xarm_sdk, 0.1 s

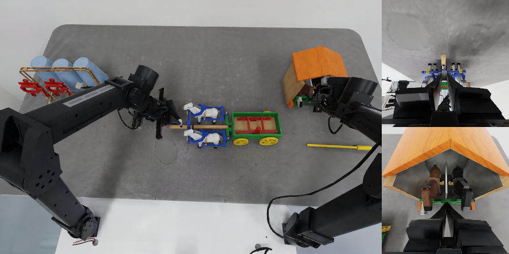R 426 -429 63, 67 -1 -75, -2 -100 0, 0. L 324 48 82, 2 -60 -80, 100 3 0, 11. Camera 3 -16 717, 43 3 -90, 3 -100 -2
right.set_servo_cartesian([425.5, -429.4, 62.8, 180.0, -41.8, -1.1])
right.set_gripper_position(0)
left.set_servo_cartesian([324.2, 48.0, 82.1, 180.0, 37.2, 91.6])
left.set_gripper_position(104)

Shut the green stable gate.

right.set_servo_cartesian([407.4, -430.5, 72.1, 180.3, -42.2, -1.8])
right.set_gripper_position(117)
left.set_gripper_position(0)
